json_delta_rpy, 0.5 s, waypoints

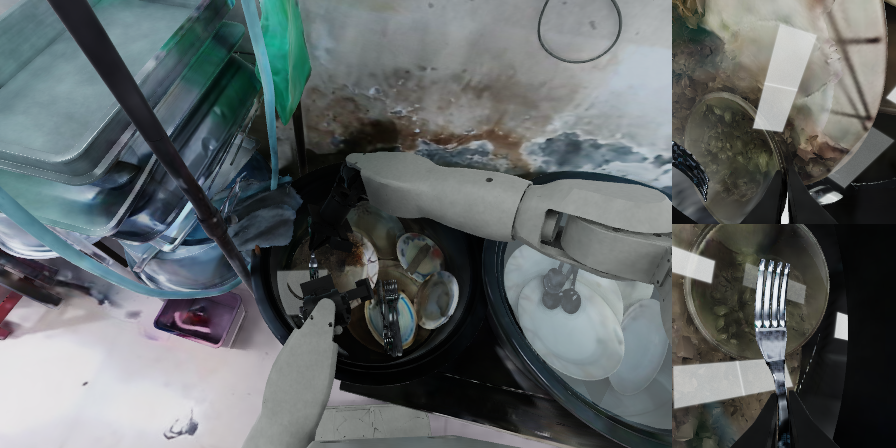R 514 100 792, -41 49 -77, -1 84 54, 8. L 389 83 773, 38 7 -92, -88 -28 -38, 4. Base. Head -3 60. Camera 166 58 1507, 49 -2 -87, -3 -100 0

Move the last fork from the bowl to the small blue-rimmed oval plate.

{"right": {"position": {"x": 18.8, "y": -45.6, "z": 25.0}, "rotation": {"roll": -3.1, "pitch": -1.6, "yaw": -0.4}, "grip": 0.01}, "left": {"position": {"x": -0.4, "y": 0.5, "z": -1.9}, "rotation": {"roll": 0.2, "pitch": -0.2, "yaw": 0.4}, "grip": 0.03}, "head": {"pan": 0.1, "tilt": 0.0}}
